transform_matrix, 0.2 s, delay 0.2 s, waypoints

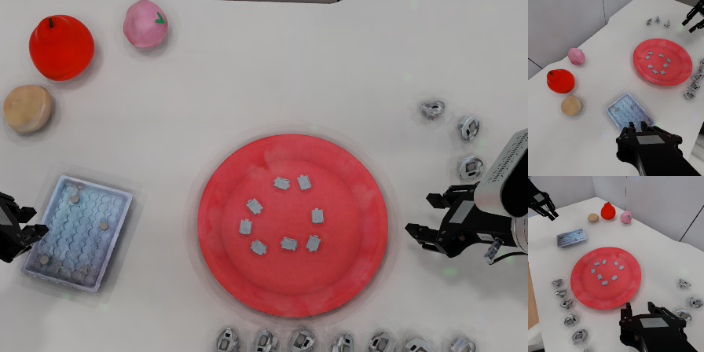R 335 -150 82, 31 48 -82, 81 -59 -4, 41. L 306 297 120, 24 -29 -93, -77 -64 0, 19. Camera 109 38 780, 36 1 -93, 2 -100 0
right matrix: 0.505 0.806 0.310 0.335 0.652 -0.591 0.475 -0.150 0.566 -0.038 -0.823 0.082; gripper: 0.041
left matrix: 0.591 -0.770 0.241 0.306 -0.715 -0.638 -0.285 0.297 0.374 -0.004 -0.928 0.120; gripper: 0.019

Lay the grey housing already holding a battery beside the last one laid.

right matrix: 0.602 0.716 0.353 0.362 0.589 -0.697 0.409 -0.188 0.539 -0.038 -0.841 0.082; gripper: 0.042
left matrix: 0.589 -0.771 0.241 0.306 -0.716 -0.636 -0.286 0.297 0.374 -0.004 -0.927 0.120; gripper: 0.020
